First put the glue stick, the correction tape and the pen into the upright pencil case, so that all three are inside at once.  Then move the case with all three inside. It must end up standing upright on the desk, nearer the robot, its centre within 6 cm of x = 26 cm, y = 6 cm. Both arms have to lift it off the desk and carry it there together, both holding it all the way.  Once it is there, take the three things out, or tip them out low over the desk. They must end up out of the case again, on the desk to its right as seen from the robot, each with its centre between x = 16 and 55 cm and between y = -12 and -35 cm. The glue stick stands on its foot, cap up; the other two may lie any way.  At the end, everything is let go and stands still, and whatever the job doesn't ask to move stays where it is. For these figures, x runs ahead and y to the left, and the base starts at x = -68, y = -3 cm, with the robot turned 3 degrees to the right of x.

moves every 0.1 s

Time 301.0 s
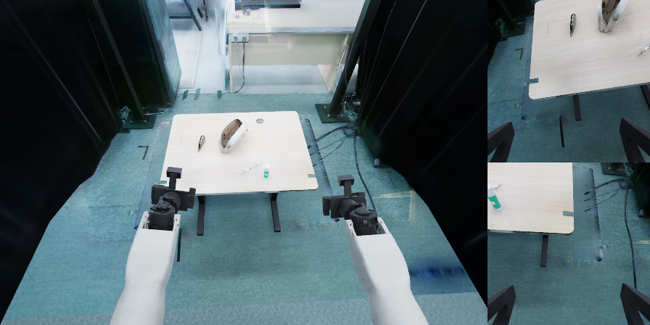C552 R586688361505564576599486505089e583653212 L445680364492559580599516498090e453653212 E500551

B505502502
B510503500
B514505499
B518506499
B519507498
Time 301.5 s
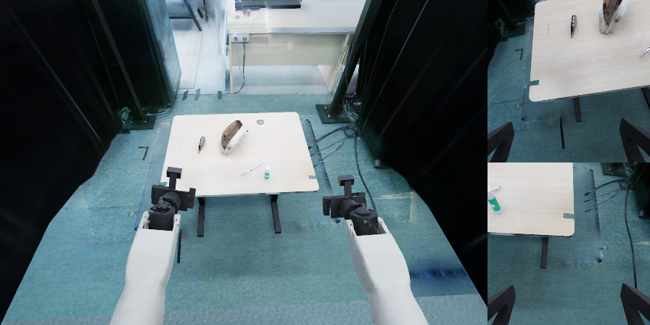C551 R583689359506564576599486503089e577654209 L442681364493559580599516497090e447654212 E500551

B519507498
B519507498
B519507499
B518507498
B518507498
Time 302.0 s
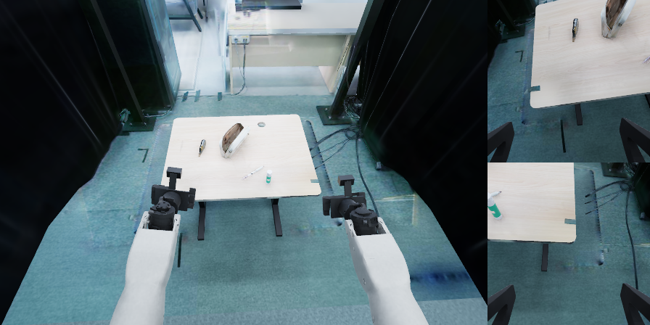C551 R585688364506564576599486504089e580653214 L443680368493559580599516497090e450653216 E500551

B518507498
B519506498
B519506498
B519507498
B519507498
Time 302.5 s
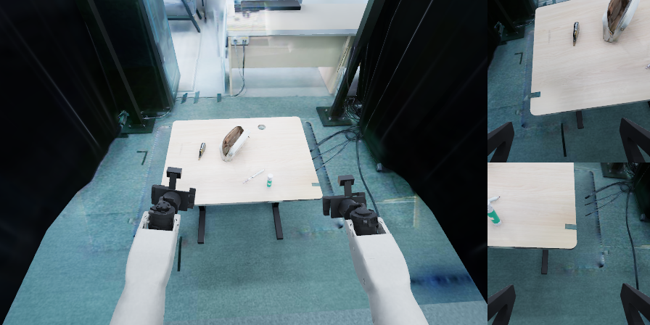C551 R586685361506564576599486504089e581650211 L445677365493559580599516497090e451650213 E500551

B519507498
B519507498
B519507498
B519507498
B519507498
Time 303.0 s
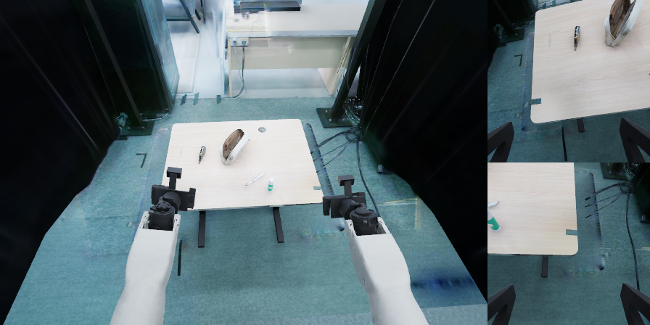C551 R583684363505564576599486505089e579650213 L442677366492559580599516498090e449649214 E500551

B519507498
B519507498
B519507498
B518507498
B518507498
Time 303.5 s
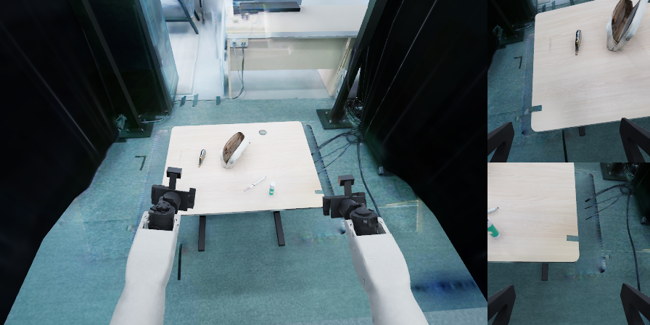C552 R587689360505564576599486505089e583655211 L446682363492559580599516498090e453654211 E500551

B518507498
B519507498
B519507498
B519507498
B519507498
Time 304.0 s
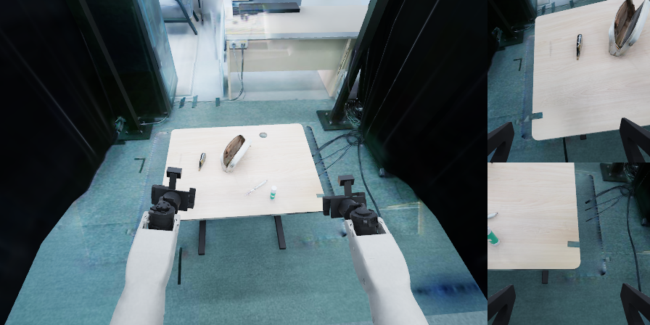C552 R584688360506564576599486504089e580653210 L443681364493559580599516497090e449653212 E500551

B519507498
B519507498
B519507498
B519506498
B519506498
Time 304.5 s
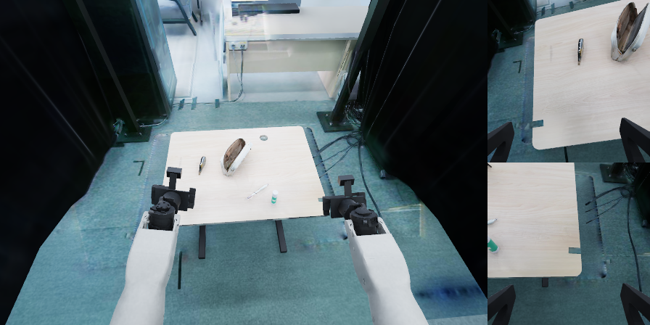C552 R586687359506564576599486504089e580652209 L445680363493559580599516497090e450652212 E500551

B519507498
B518507498
B518507498
B518507498
B519507498
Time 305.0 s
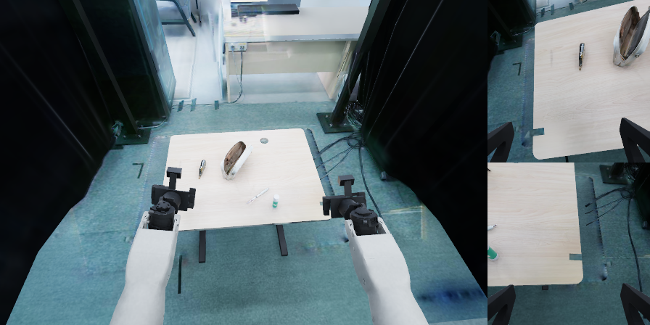C552 R582690363506564576599486504089e576656213 L441683367493559580599516497090e446655216 E500551

B519507498
B519507498
B519507498
B519507498
B519507498
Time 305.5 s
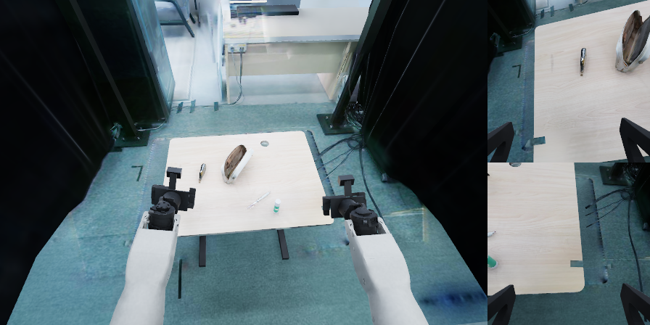C552 R585688361505564576599486504089e581653211 L443681364492559580599516498090e450653212 E500551

B519507498
B519507498
B519507498
B519507498
B518507497
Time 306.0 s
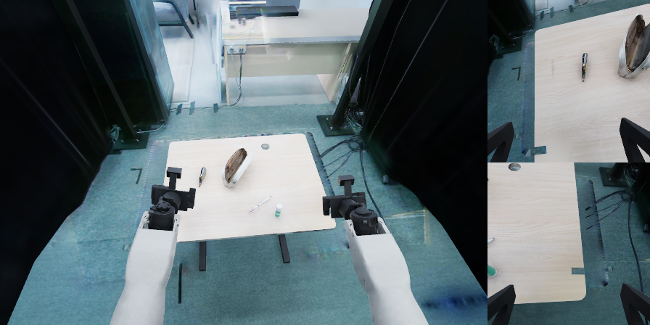C552 R584688360507564576599486503089e578653210 L443680366494559580599516496090e448653214 E500551

B518507498
B518507498
B519507498
B519507498
B519507498
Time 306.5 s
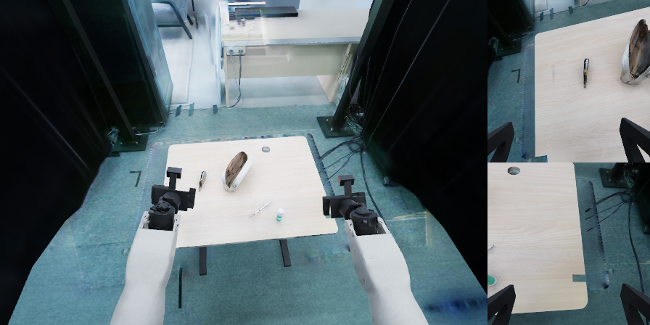C552 R584688359506564576599486504089e579654209 L443681364493559580599516497090e448653212 E500551

B519507498
B519507498
B519507498
B519507498
B519507498
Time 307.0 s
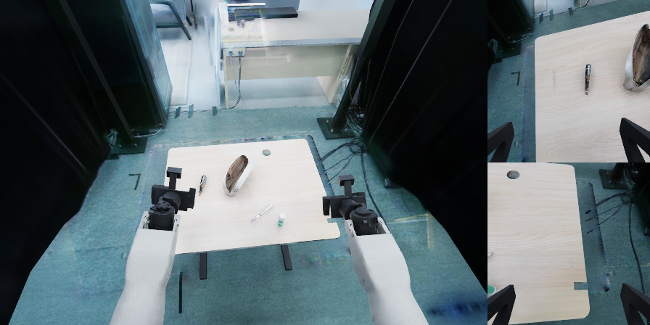C552 R588686361506564576599486504089e583651212 L447678366493559580599516497090e452651214 E500551

B518507498
B518507498
B518506498
B519506498
B519507498
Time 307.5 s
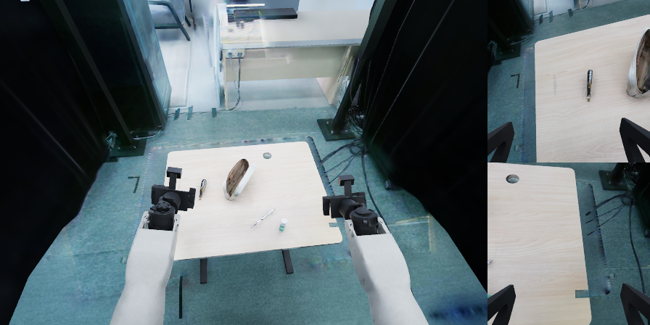C551 R582689360505564576599486505089e578655210 L441682363492559580599516498090e448654211 E500551

B519507498
B519507498
B519507498
B519507498
B519507498
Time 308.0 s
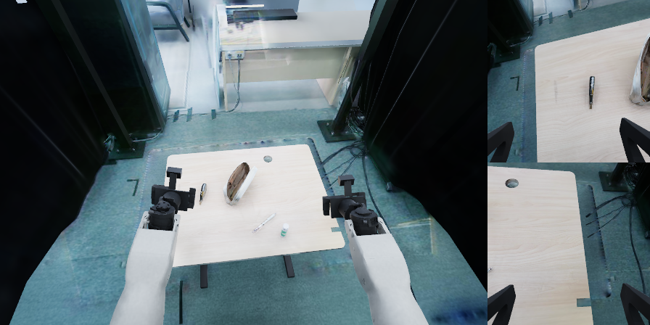C552 R588688361506564576599486503089e582653212 L446680366493559580599516497090e452653214 E500551

B519507498
B519507497
B518507497
B518507498
B518507498
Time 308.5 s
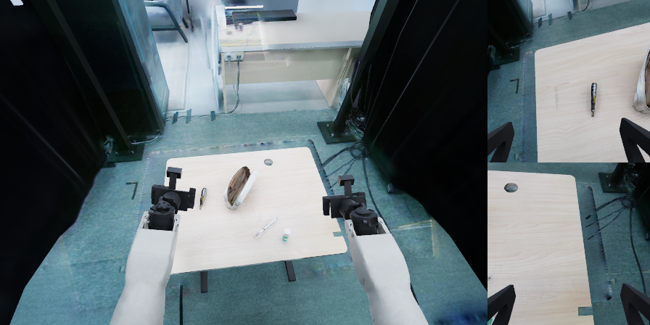C551 R583686360505564576599486505089e579651211 L442678364492559580599516498090e448651212 E500551

B519507498
B519507498
B519507498
B519507498
B519507498
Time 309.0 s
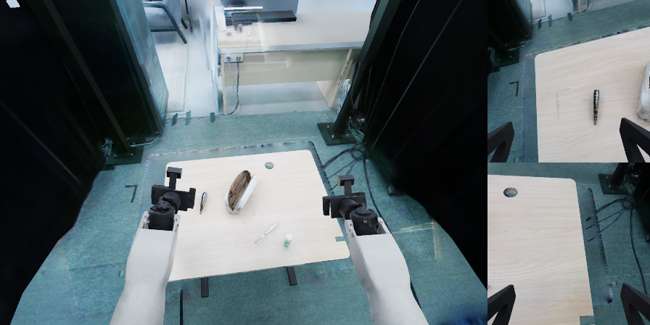C552 R582694361506564576599486503089e577659211 L441686366493559580599516497090e446659214 E500551

B519507498
B519507498
B518507498
B518507498
B518507498
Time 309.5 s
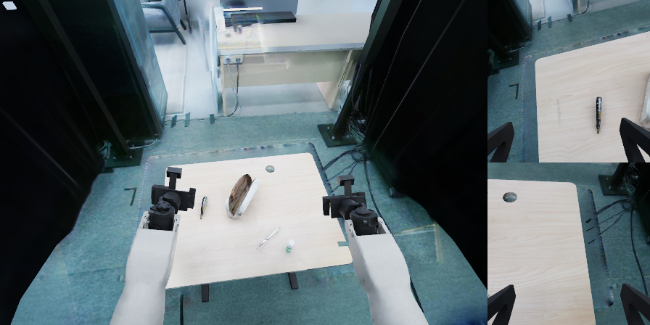C552 R585688360505564576599486505089e581653210 L444680363492559580599516498090e451653211 E500551

B519507498
B519507498
B519507498
B519507498
B519507498
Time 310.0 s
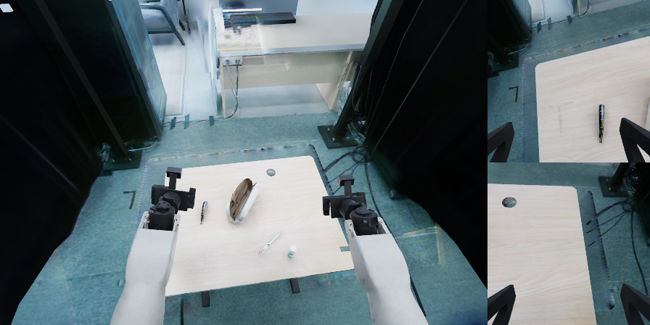C551 R581690357506564576599486504089e576655208 L440682362493559580599516497090e445655210 E500551

B519507498
B519507498
B518507498
B518507498
B518507498
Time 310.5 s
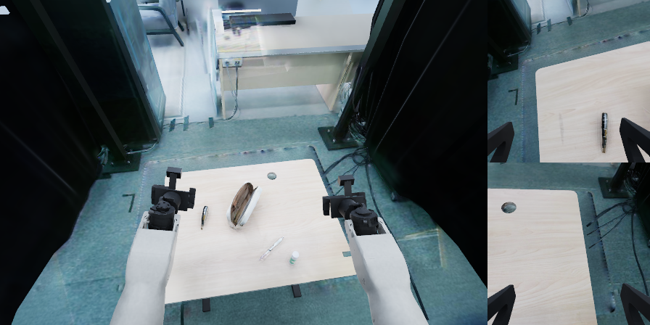C552 R584690355505564576599486505089e581656206 L443683359492559580599516498090e450655207 E500551

B519507498
B519507498
B519507498
B519507498
B519507498
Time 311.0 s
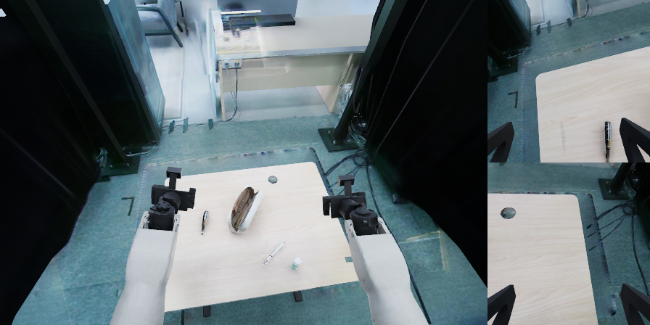C551 R586687362505564576599486505089e584652213 L445680364492559580599516499090e454652213 E500551

B519507498
B519507498
B518507498
B518507498
B518507498
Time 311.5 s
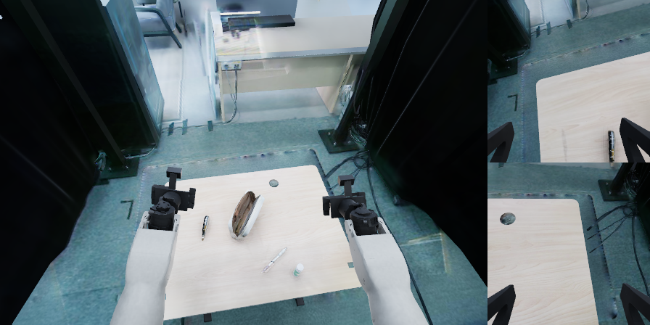C552 R581686362506564576599486504089e577651212 L440678366493559580599516498090e446651214 E500551

B519507498
B519507498
B519507498
B519507498
B519507498
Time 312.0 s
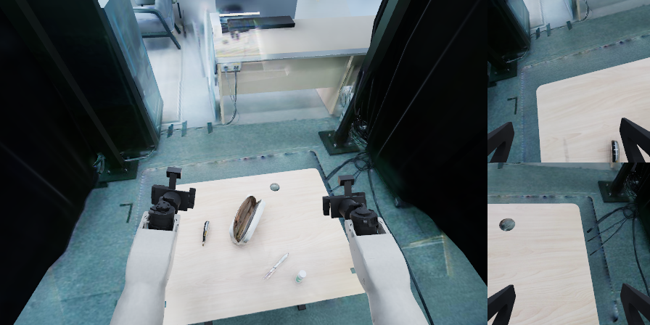C552 R583686360505564576599486505089e579651210 L442678363492559580599516498090e449651212 E500551

B519507498
B519507498
B518507498
B518507498
B518507498
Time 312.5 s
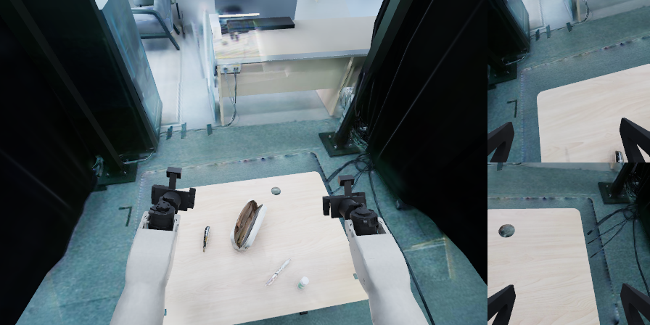C552 R585687361505564576599486505089e581652211 L443679364492559580599516498090e451652212 E500551

B514505498
B509504499
B505503500
hold
hold
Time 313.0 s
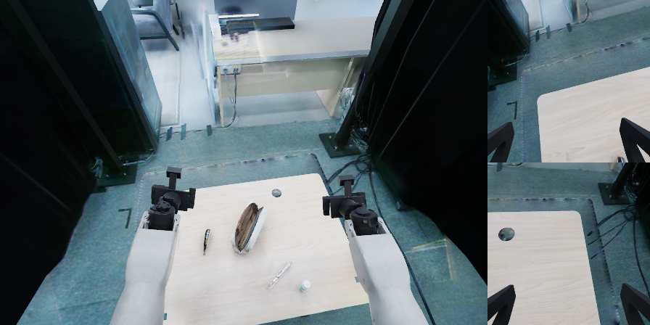C552 R582688364506564576599486504089e578653214 L440680368493559580599516498090e447653216 E500551

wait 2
R499500500e501500500
R497499500500499500500e503500500
R493499500500497500500e507499500
R491498500501496499500e512499499
R490498500501495499500e516498499
R487498499501494499500e519497500
